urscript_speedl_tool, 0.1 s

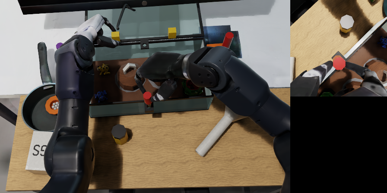R -17 713 316, -21 94 -26, -75 2 66, 19, tips 15 96 170, 16 134 185, 0 93 117, -19 97 120, -36 103 117. L -111 754 524, 61 77 20, -32 0 95, 38, tips -4 90 165, -3 146 176, 10 97 112, 24 100 112, 41 104 109. Camera 874, -3 91 40, 100 4 0

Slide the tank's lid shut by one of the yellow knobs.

speedl(in_tool([-0.003, -0.002, 0.007, 0.00, 0.00, 0.00]), a=5) # right
rq_move(255) # right
set_thumb([0.000, 0.000, 0.000]) # right
set_index([0.000, 0.000, 0.000]) # right
set_middle([0.000, 0.000, 0.000]) # right
set_ring([0.000, 0.000, 0.000]) # right
set_little([0.000, 0.000, 0.000]) # right
speedl(in_tool([0.000, 0.000, 0.000, 0.00, 0.00, 0.00]), a=5) # left
rq_move(161) # left
set_thumb([0.000, 0.000, 0.000]) # left
set_index([0.000, 0.000, 0.000]) # left
set_middle([0.000, 0.000, 0.000]) # left
set_ring([0.000, 0.000, 0.000]) # left
set_little([0.000, 0.000, 0.000]) # left
